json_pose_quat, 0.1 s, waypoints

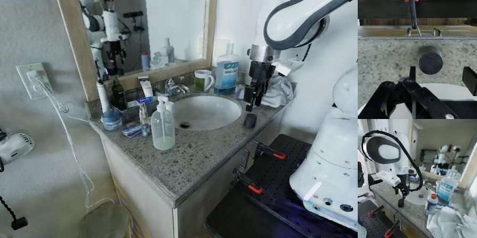R 264 -79 88, -1 1 -100, 4 100 1, 66. Camera 49 535 379, 61 -61 -50, -71 -70 -1
{"arm": {"position": [0.264, -0.079, 0.088], "rotation": [0.006, -0.019, -1.000, -0.003], "gripper": 0.066}}

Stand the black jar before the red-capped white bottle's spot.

{"arm": {"position": [0.263, -0.090, 0.079], "rotation": [0.004, -0.011, -1.000, 0.001]}}
